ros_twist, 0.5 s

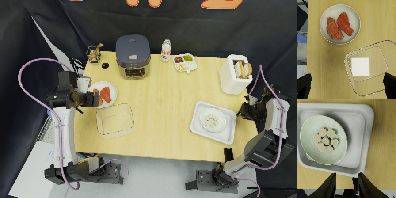R 301 -422 179, 13 18 -97, -21 -95 -21, 28. L 277 362 307, 50 1 -87, 0 -100 -2, 90. Camera -100 49 1009, 49 3 -87, 7 -100 0

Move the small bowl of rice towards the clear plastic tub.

right_twist: {linear: {x: 0.005, y: 0.006, z: -0.082}, angular: {x: 0.07, y: 0.06, z: -0.04}}
right_gripper: {position: 0.028}
left_twist: {linear: {x: 0.000, y: 0.000, z: 0.000}, angular: {x: 0.00, y: 0.00, z: 0.00}}
left_gripper: {position: 0.090}
